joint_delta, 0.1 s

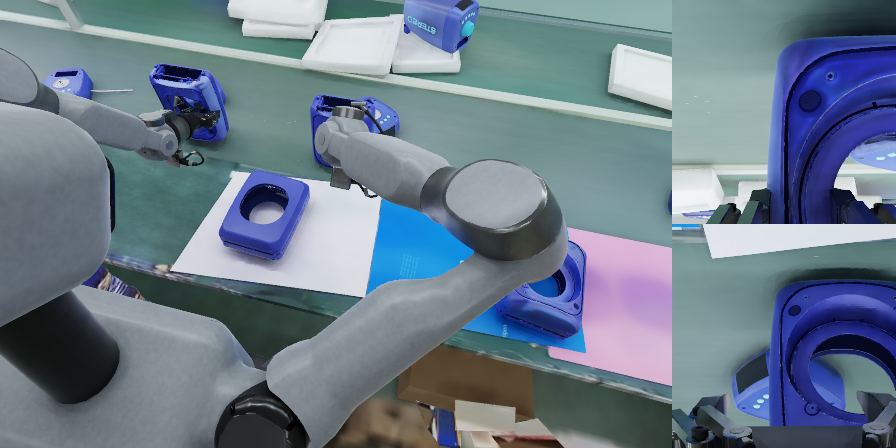R joints -116 -51 75 101 -36 10 -41, 658 -187 167, 71 0 -71, 0 100 -1, 87. L joints 123 69 -42 -87 27 28 11, 753 275 98, 89 1 -45, -1 100 0, 34. Camera -21 -282 860, 52 12 -84, 24 -97 1

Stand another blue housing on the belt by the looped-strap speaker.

R514509484502473536508501 L511501499506501507499466
